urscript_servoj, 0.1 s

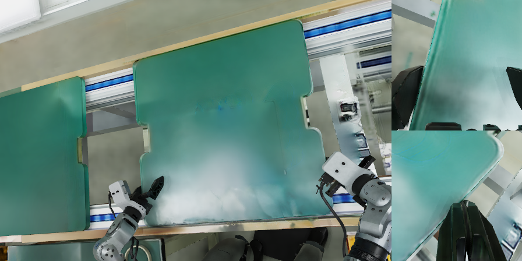R joints -57 -30 9 64 -3 -8 68, 366 -154 -4, 35 67 -66, 88 -48 -1, 0. L joints 5 20 47 -26 -71 70 20, 211 291 4, 71 5 -70, 45 -80 39, 82. Camera 327 -159 833, 6 39 -92, 21 -91 -37
servoj([-0.9919, -0.5317, 0.1611, 1.1221, -0.0458, -0.1316, 1.1815]) # right
rq_move(255) # right
servoj([0.0924, 0.3562, 0.8256, -0.4606, -1.2413, 1.2138, 0.3410]) # left
rq_move(0) # left

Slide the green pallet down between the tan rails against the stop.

servoj([-1.1031, -0.5814, 0.1433, 1.2931, -0.0457, -0.2245, 1.2631]) # right
servoj([0.0812, 0.3360, 0.7906, -0.4869, -1.2521, 1.2138, 0.3130]) # left
